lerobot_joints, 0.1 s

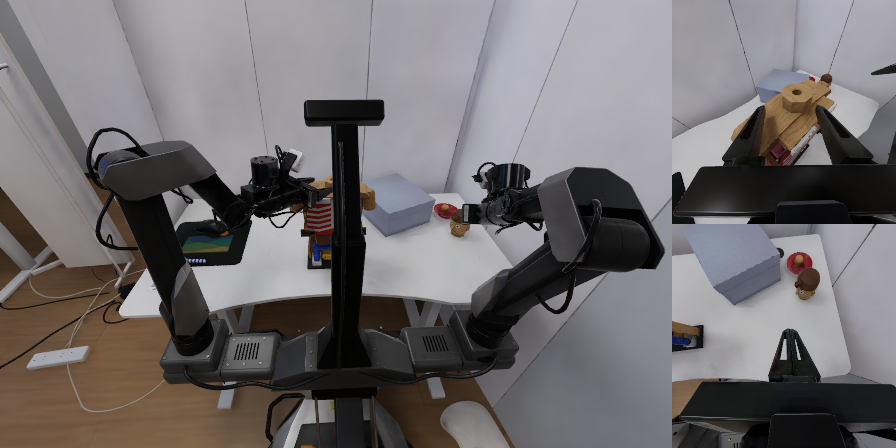R joints -11 60 -25 -2 4 -2, 247 -366 221, 76 -8 -64, -12 -99 -1, 0. L joints -48 89 -28 -57 5 4, 290 48 303, 71 -68 -15, -69 -72 0, 65. Camera -367 25 673, 79 -2 -61, -3 -100 0
{"right_j1.pos": -11.0, "right_j2.pos": 59.7, "right_j3.pos": -24.8, "right_j4.pos": -2.1, "right_j5.pos": 3.6, "right_j6.pos": -1.9, "right_grip.pos": 0, "left_j1.pos": -47.8, "left_j2.pos": 88.9, "left_j3.pos": -28.0, "left_j4.pos": -57.2, "left_j5.pos": 4.7, "left_j6.pos": 4.1, "left_grip.pos": 71}

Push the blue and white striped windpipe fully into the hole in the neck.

{"right_j1.pos": -11.0, "right_j2.pos": 59.7, "right_j3.pos": -24.8, "right_j4.pos": -2.1, "right_j5.pos": 3.6, "right_j6.pos": -1.9, "right_grip.pos": 0, "left_j1.pos": -48.5, "left_j2.pos": 87.8, "left_j3.pos": -26.9, "left_j4.pos": -57.4, "left_j5.pos": 5.0, "left_j6.pos": 4.0, "left_grip.pos": 71}
